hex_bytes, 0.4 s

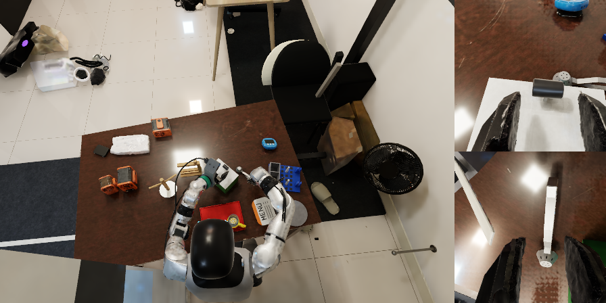R 114 1063 406, -2 95 30, -74 19 -64, 30. L -35 1023 433, 61 43 67, 73 1 -68, 49. Camera 1135, -1 89 46, 100 1 0

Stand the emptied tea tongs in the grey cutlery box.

80A8108157F98077B49C48008008008008008005D6
